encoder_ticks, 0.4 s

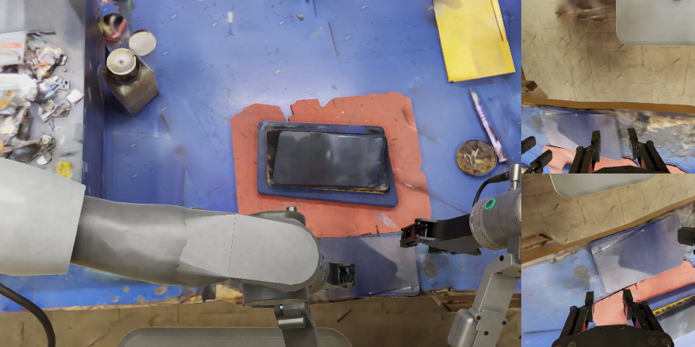R joints 36 71 -69 -110 -47 -36 42, 290 -239 33, 4 29 -96, 15 95 29, 35. L joints -67 11 108 -101 25 10 -57, 241 -116 31, 2 -30 -95, -3 95 -30, 34. Camera 143 -7 875, 27 -3 -96, -1 -100 3
2456,2857,1260,798,1517,1643,2528,35,1284,2171,3273,901,2329,2164,1398,34

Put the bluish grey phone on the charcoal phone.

2446,2857,1260,791,1516,1663,2527,34,1283,2158,3274,921,2326,2152,1398,34
